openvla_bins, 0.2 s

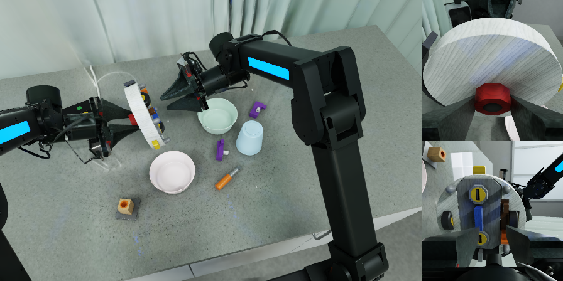R -99 -89 630, -90 43 -2, -20 -46 -87, 37. L -185 -47 644, 86 -13 48, 40 77 -50, 40. Camera 713, 1 -52 -85

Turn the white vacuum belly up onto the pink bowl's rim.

128 128 128 128 128 128 117 128 128 128 129 127 128 0
